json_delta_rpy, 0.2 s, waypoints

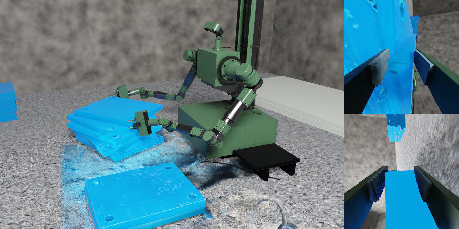R 601 -722 219, 98 -5 -20, -20 1 -98, 45. L 572 -87 223, 58 -77 -28, 13 -25 96, 42. Camera 938 1742 965, -32 -88 -34, -94 34 0

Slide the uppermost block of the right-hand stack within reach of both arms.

{"right": {"position": {"x": -6.0, "y": 1.1, "z": 3.6}, "rotation": {"roll": -0.1, "pitch": 0.0, "yaw": -0.9}, "grip": 0.00}, "left": {"position": {"x": -0.9, "y": 1.0, "z": 2.0}, "rotation": {"roll": 0.0, "pitch": 0.1, "yaw": -1.0}, "grip": 0.00}}
